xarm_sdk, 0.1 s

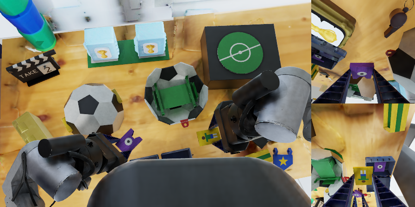R 242 -156 154, -3 17 -98, -99 -16 0, 39. L 229 92 85, 20 -40 -89, 71 69 -15, 47. Camera 139 2 888, 26 -1 -97, -4 -100 0
right.set_servo_cartesian([242.1, -155.8, 154.0, -179.9, 10.1, -80.9])
right.set_gripper_position(322)
left.set_servo_cartesian([229.5, 92.2, 85.1, -170.6, 25.0, 138.3])
left.set_gripper_position(387)

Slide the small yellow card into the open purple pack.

right.set_servo_cartesian([240.1, -140.2, 156.2, -179.8, 9.7, -79.7])
right.set_gripper_position(0)
left.set_servo_cartesian([235.0, 41.9, 115.8, -172.3, 20.5, 123.3])
left.set_gripper_position(19)
